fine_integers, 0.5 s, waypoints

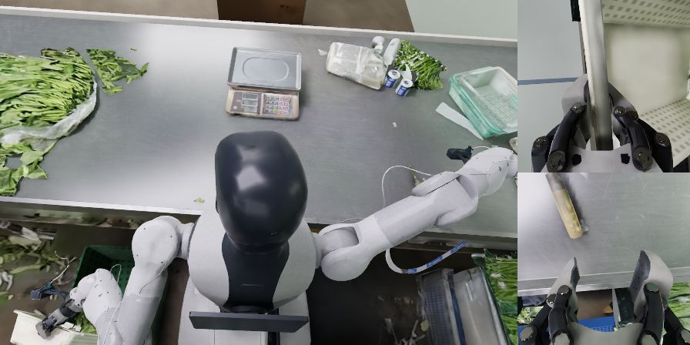R 301 -736 128, 17 -11 -98, -3 -99 10, 63. L -242 703 -43, -62 72 -30, 38 -6 -92, 7. Camera -193 -9 1117, 46 0 -89, 5 -100 2
30136,-73566,12762,30232,-357,2656,6318,-24224,70267,-4320,-16768,-8725,3219,721

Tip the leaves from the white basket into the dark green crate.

30136,-73566,12762,30236,-343,2657,6342,-22839,69668,-4826,-16088,-6790,4332,0
